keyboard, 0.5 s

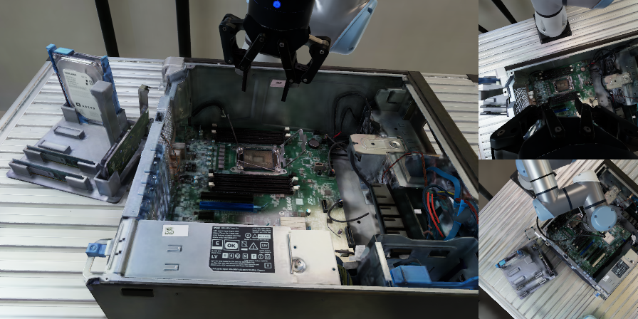R 54 274 421, -2 99 15, 96 6 -27, 56. Camera 473, 4 71 70, 100 -6 0

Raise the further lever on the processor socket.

> a15 f34 s16 i1 e37 j6 x43
